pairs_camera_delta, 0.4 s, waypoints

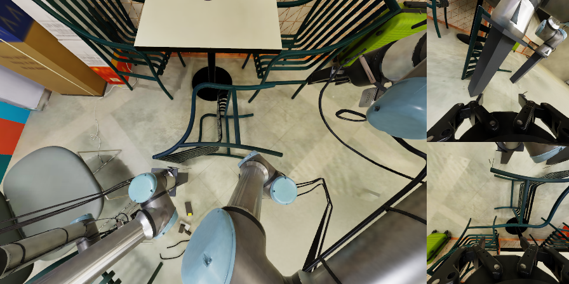R 367 -204 402, 1 -25 97, -100 -1 0, 88. L -407 468 788, 69 -35 63, 72 39 -58, 88. Camera 1250, -1 -23 -97

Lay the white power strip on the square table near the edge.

R: position x=+0 y=+0 z=+0 | L: position x=+5 y=+140 z=+100 rotation rx=-18.5 ry=-16.2 rz=-23.0
